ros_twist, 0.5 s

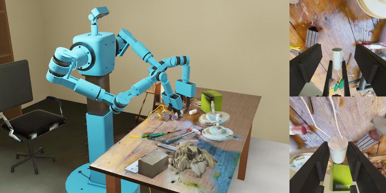R 537 72 100, 24 37 -90, -85 53 0, 26. L 571 125 144, 1 0 -100, 85 -52 1, 50. Camera 947 -1678 864, -32 88 -34, 94 34 0

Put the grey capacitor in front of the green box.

right_twist: {linear: {x: 0.000, y: 0.000, z: 0.000}, angular: {x: 0.00, y: 0.00, z: 0.00}}
right_gripper: {position: 0.015}
left_twist: {linear: {x: -0.023, y: -0.030, z: -0.083}, angular: {x: -0.01, y: -0.01, z: 0.03}}
left_gripper: {position: 0.050}
